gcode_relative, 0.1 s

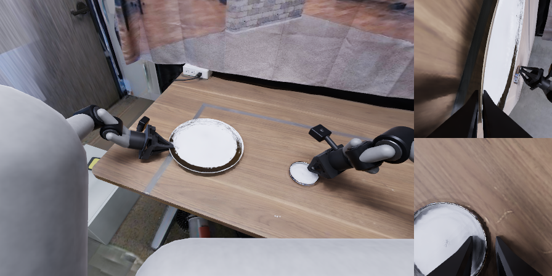R 450 -274 16, 40 24 -88, 50 -87 -1, 23. L 526 189 27, 19 -86 -47, 11 -45 88, 4. Base. Camera 64 60 544, 70 0 -72, 0 -100 0

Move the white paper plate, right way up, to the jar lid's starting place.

T1 G91 G1 X-0.5 Y0.2 Z0.6 A0.3 B0.1 C-0.4 S24.2
T2 G91 G1 X0.4 Y-0.2 Z-2.1 A0.5 B0.1 C-0.1 S24.3
